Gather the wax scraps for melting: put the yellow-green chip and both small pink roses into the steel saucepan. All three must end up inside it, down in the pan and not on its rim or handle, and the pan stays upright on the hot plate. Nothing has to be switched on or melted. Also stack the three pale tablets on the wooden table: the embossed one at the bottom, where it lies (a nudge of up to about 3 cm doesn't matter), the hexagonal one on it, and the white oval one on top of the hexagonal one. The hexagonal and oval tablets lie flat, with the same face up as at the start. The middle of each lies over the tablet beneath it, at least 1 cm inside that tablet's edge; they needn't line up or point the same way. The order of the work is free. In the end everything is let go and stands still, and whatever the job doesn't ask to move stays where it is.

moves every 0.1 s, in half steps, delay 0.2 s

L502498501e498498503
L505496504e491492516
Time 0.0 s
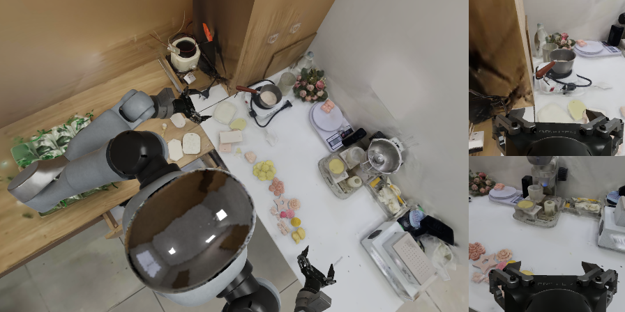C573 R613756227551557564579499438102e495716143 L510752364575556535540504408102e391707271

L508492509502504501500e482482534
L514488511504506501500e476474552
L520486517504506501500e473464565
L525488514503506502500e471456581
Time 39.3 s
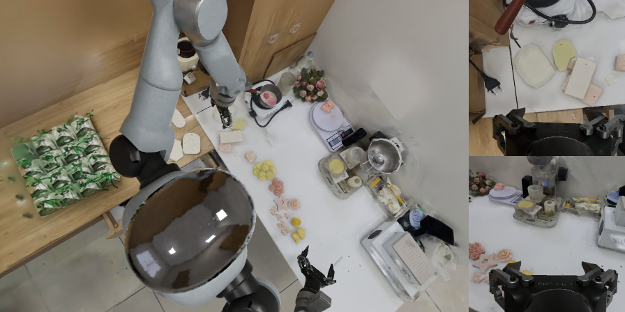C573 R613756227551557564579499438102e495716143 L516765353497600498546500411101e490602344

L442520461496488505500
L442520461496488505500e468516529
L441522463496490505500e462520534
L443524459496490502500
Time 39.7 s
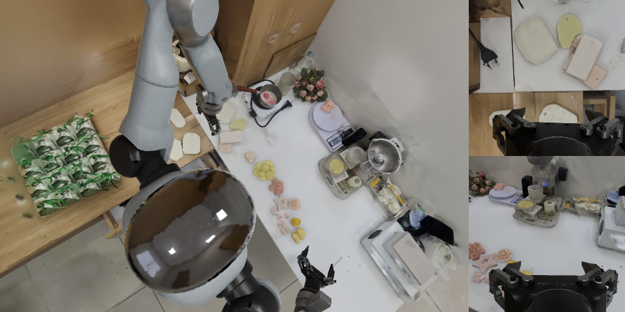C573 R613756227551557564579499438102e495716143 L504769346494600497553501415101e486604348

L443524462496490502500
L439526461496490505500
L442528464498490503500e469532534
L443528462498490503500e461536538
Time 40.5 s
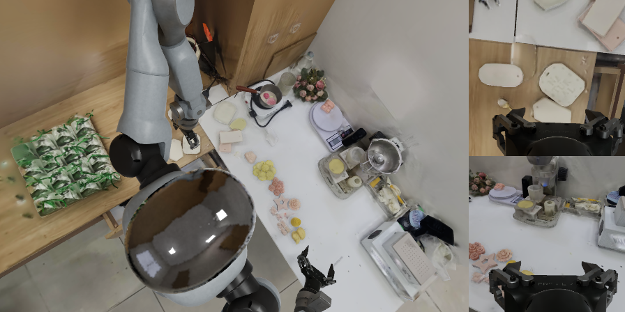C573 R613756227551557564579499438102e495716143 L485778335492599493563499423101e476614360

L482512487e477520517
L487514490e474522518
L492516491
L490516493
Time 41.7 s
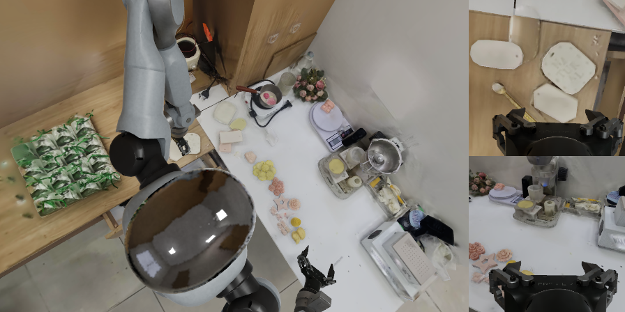C573 R613756227551557564579499438102e495716143 L476786329491599491566499425101e471625367

hold
hold
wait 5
L500518497
L499534494500498500500
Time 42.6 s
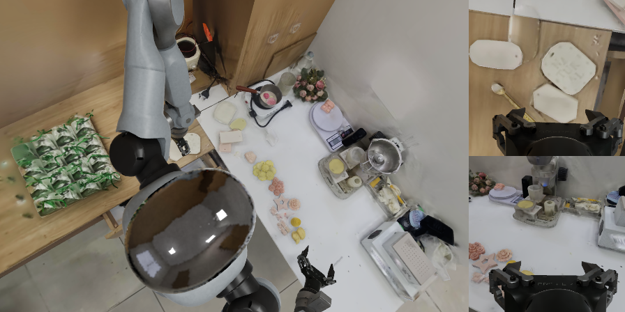C573 R613756227551557564579499438102e495716143 L477787329491599491566499425101e472627368

L498534496
L498526499
L500518500
L500514500
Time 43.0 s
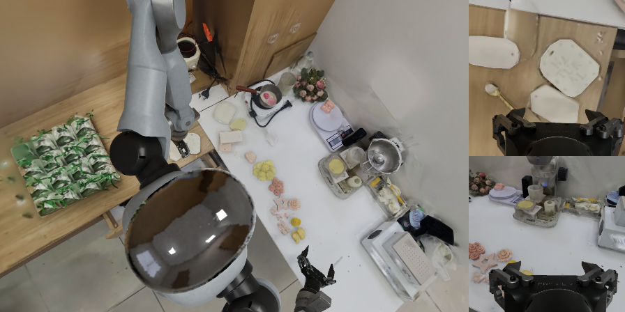C573 R613756227551557564579499438102e495716143 L476793329491599491567499425101e472632371

L500508500501500498460
L500502500501500498460
L500500497500500500460
L498500496499500502460
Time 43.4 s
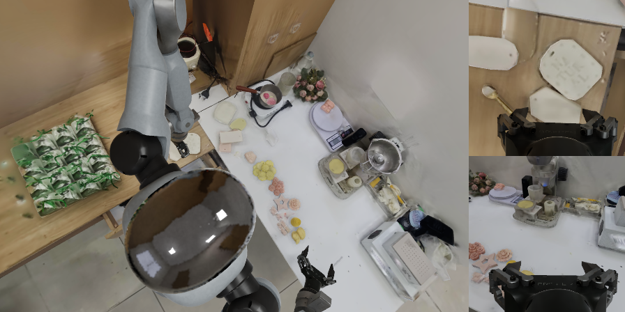C573 R613756227551557564579499438102e495716143 L476795329492599492567500426085e473635372

L498498496499500502460
L498498496500500500460
L495488496
L492476494
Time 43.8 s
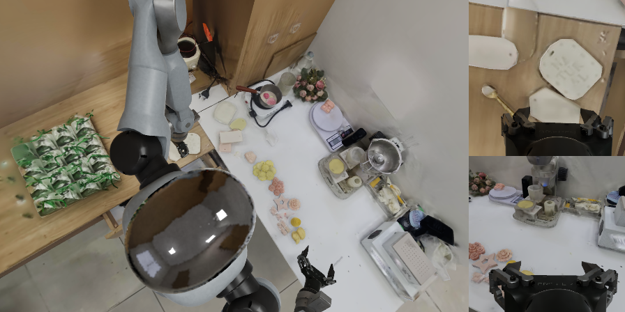C573 R613756227551557564579499438102e495716143 L476795329491599492567500426085e472634371

L488460489
L485448484
L490466487
L498490493
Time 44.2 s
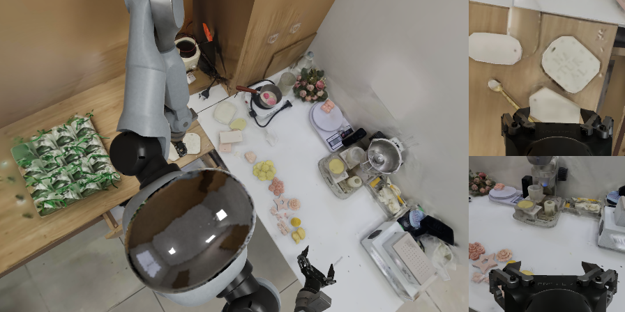C573 R613756227551557564579499438102e495716143 L474787327491599492567500426085e471629369

L500498500
hold
L517498508500516500506
L531496516500530500500
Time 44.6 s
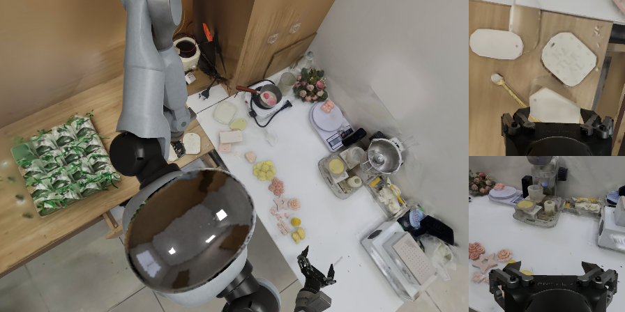C573 R613756227551557564579499438102e495716143 L474786327491599492567500426085e472625367

L537496523500534500500
L534498521500534500500
L536498519501534498500
L532498517500534500500
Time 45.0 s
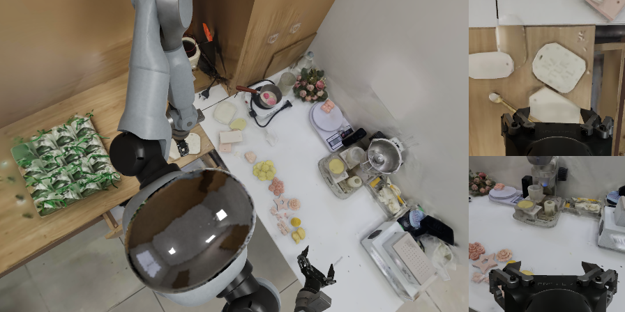C573 R613756227551557564579499438102e495716143 L480785330489599494548499412085e478624365

L532500517500534500500
L536502519501534498500
L536506519500532500500
L534510518502528501500
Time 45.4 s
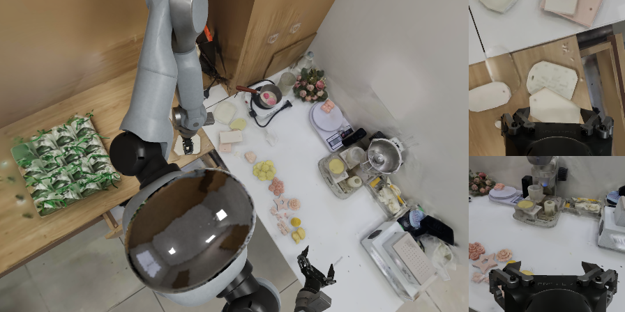C573 R613756227551557564579499438102e495716143 L486785332489599496524499403085e486622363

L527508518503520500500
L516514509500508500500e505514506
L509518504e502520511
L508518506
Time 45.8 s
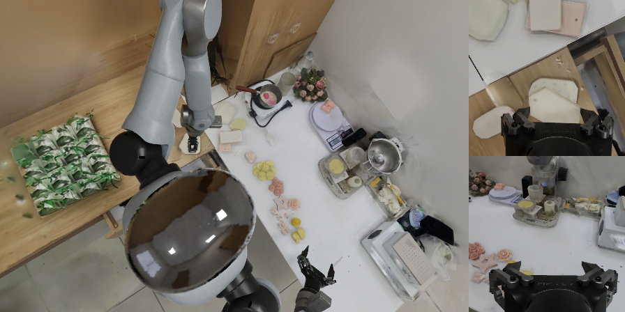C573 R613756227551557564579499438102e495716143 L491787335488599498510499400085e492623362

L508514506
L508512506
L508512506
L506512505
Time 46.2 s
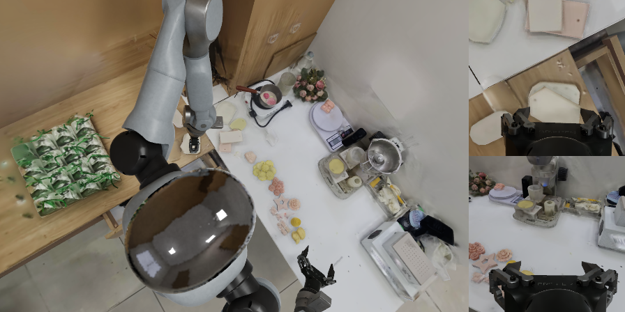C573 R613756227551557564579499438102e495716143 L492790335487599498510499400085e493627363

L508512503
L506506502
L503502502501500498515
L503500502501500498515
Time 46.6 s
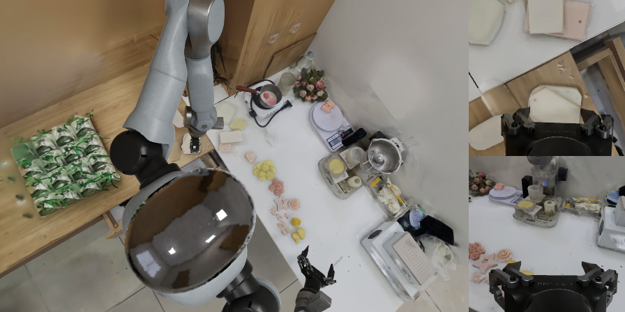C573 R613756227551557564579499438102e495716143 L493792336487599498510499400085e494629364

L502500501500500500512
hold
hold
hold
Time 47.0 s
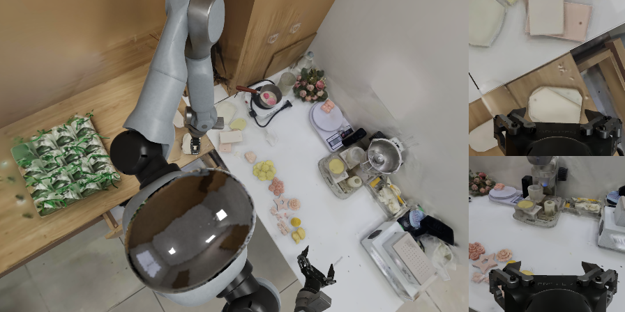C573 R613756227551557564579499438102e495716143 L493792336488599498510499400099e493627364

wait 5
L495476506500508497500
L492452511502518494500
L483456520502526491473
L475470523497532490473
L471478531497532490480
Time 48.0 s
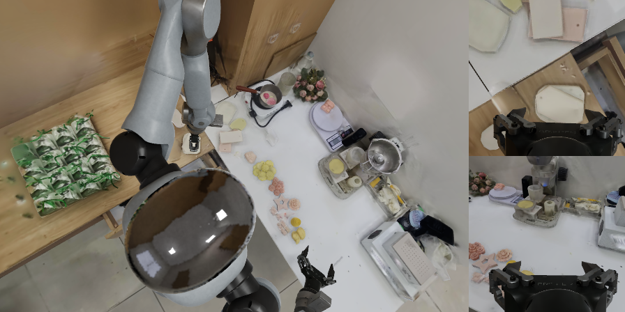C573 R613756227551557564579499438102e495716143 L493785339492600500497500400093e490621361

L473482532500532490494
L474486531498532489500
L474488531496534489500
L473490535496532492500
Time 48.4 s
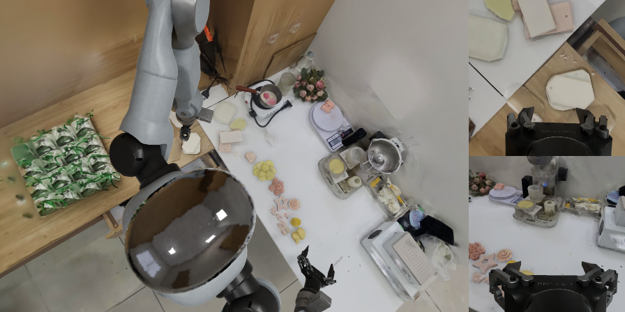C573 R613756227551557564579499438102e495716143 L488782345501600500471500404073e485615358

L477490537497532490500
L478490539497534490500
L475492539496532492500
L474496541494532491500e478502506
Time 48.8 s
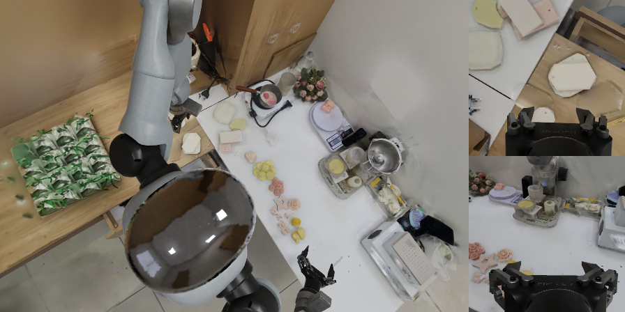C573 R613756227551557564579499438102e495716143 L483779351507600495447500415072e482612357

L473498542494532491500e476506509
L475500543495530494500
L479502541495526494500
L480504533496520495500
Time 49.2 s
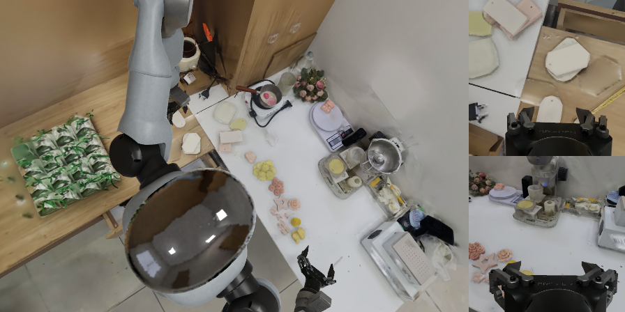C573 R613756227551557564579499438102e495716143 L478779358511599488428500431072e479613358

L483512522498510499500
L492516514498504499500
L495516506498504499500
L496514505
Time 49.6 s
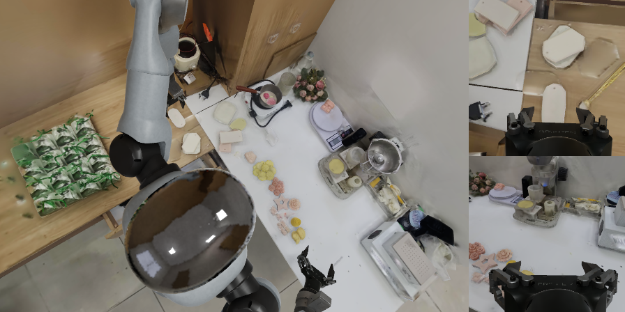C573 R613756227551557564579499438102e495716143 L475781363512598485422500438072e477616361

L498512503498502499500
L496510505
L496510505500504500500
L496512502
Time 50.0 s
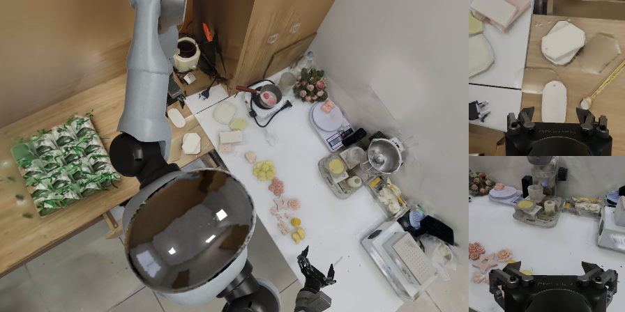C573 R613756227551557564579499438102e495716143 L474783365512598484421500439072e476618363

L497508500
hold
hold
hold
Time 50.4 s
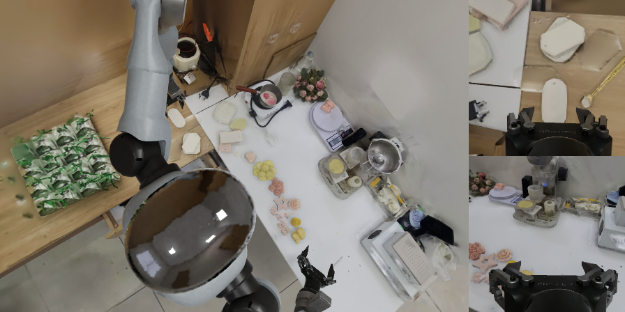C573 R613756227551557564579499438102e495716143 L474784365512598484420500440072e476620364

hold
L501520498498500499494
L505538496497500500494
L505538496499500502495
L506528499
L502518497
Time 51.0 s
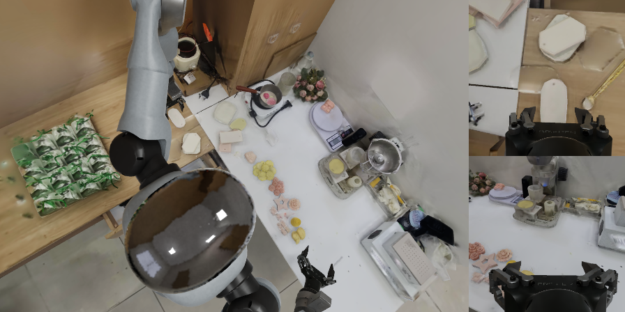C573 R613756227551557564579499438102e495716143 L475790364512598483420499440067e476624366

L501514498
L503506500500500500460
L502502501500500500460
L502500501500500500460
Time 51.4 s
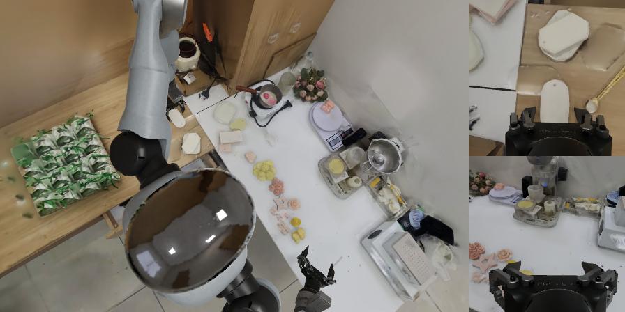C573 R613756227551557564579499438102e495716143 L475793364512598483420499440056e476627368

L500500500500500500460
L500500500500500500460
L500500500500500500460
L500488500
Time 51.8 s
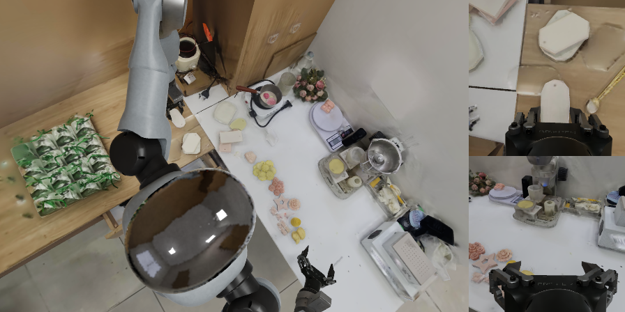C573 R613756227551557564579499438102e495716143 L475793364512598483420499440050e476627368

L500476500
L498454499
L498438496
L500458497
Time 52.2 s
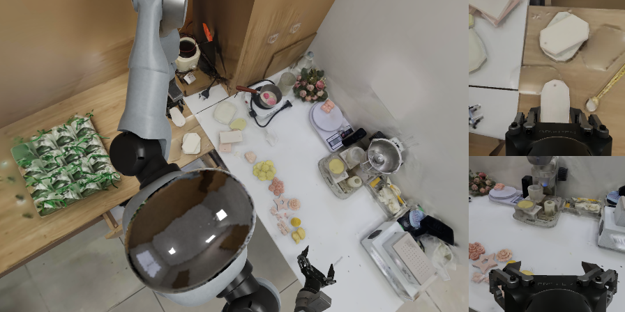C573 R613756227551557564579499438102e495716143 L475788364512598483420499441050e476624366

L501486496
L499498494
hold
hold
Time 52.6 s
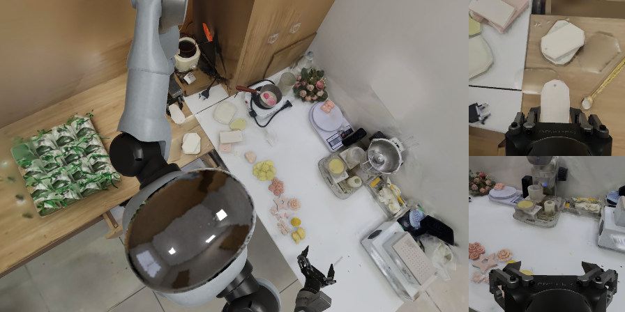C573 R613756227551557564579499438102e495716143 L475783365512598483420499441050e477618363

hold
hold
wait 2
L513496477500500500506
L525492457
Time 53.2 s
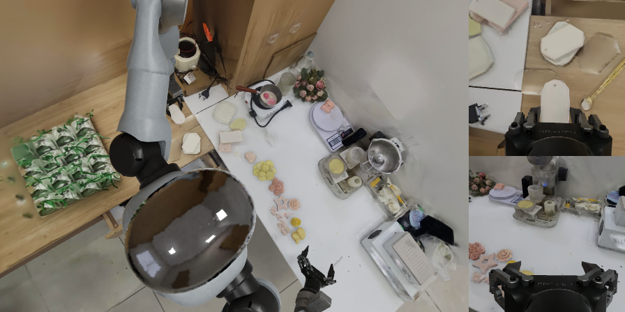C573 R613756227551557564579499438102e495716143 L475783364512598483420499440050e477618362

L536490442
L536490442
L535492441
L535494441
